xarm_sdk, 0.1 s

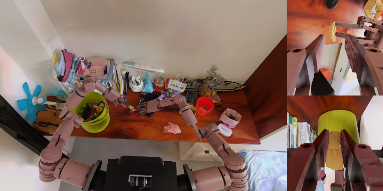R 457 66 197, 1 83 -56, -99 6 8, 17. L 458 133 270, -5 -61 -79, 18 -79 59, 29. Camera -101 -16 1301, 53 3 -85, 5 -100 0
right.set_servo_cartesian([456.8, 65.8, 196.7, 172.0, 55.5, -100.3])
right.set_gripper_position(176)
left.set_servo_cartesian([458.2, 132.5, 269.5, 143.5, 8.6, 6.3])
left.set_gripper_position(305)

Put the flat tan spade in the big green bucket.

right.set_gripper_position(0)
left.set_servo_cartesian([459.5, 128.6, 262.1, 143.4, 8.5, 6.5])
left.set_gripper_position(313)
